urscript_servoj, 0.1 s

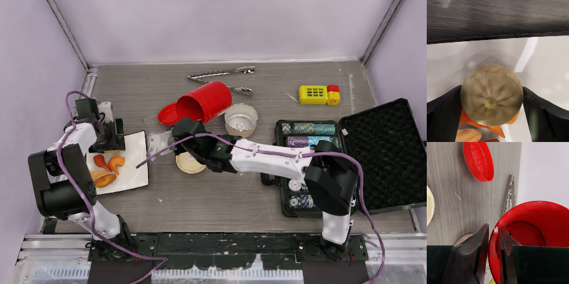R joints 63 108 81 -5 25 -58, 323 111 181, 72 50 -49, 55 1 83, 11. L joints 15 92 54 -25 4 7, 329 385 43, 45 5 -89, 11 -99 0, 64. Camera -178 8 943, 50 3 -86, 0 -100 -3
servoj([1.0982, 1.8773, 1.4076, -0.0933, 0.4342, -1.0090]) # right
rq_move(223) # right
servoj([0.2582, 1.6097, 0.9369, -0.4280, 0.0698, 0.1293]) # left
rq_move(67) # left

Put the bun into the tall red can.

rq_move(255) # right
servoj([0.2519, 1.5639, 1.0117, -0.5443, 0.0703, 0.1206]) # left
rq_move(83) # left
